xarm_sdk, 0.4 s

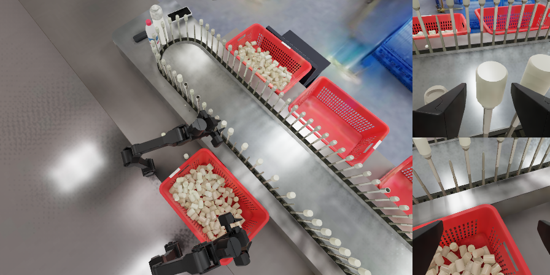R 355 -235 410, 78 0 -63, 0 -100 -1, 86. L 455 242 350, 90 11 -41, 13 -99 1, 40. Camera 241 -93 1342, 12 29 -95, 93 -36 1
right.set_servo_cartesian([355.5, -235.4, 409.7, -179.2, -51.2, -0.9])
right.set_gripper_position(850)
left.set_servo_cartesian([454.9, 241.6, 350.5, 179.1, -65.6, 8.2])
left.set_gripper_position(397)

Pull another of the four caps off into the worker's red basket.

right.set_servo_cartesian([355.5, -235.5, 409.8, -179.2, -51.3, -0.9])
left.set_servo_cartesian([469.0, 243.1, 351.4, 178.9, -65.7, 8.1])
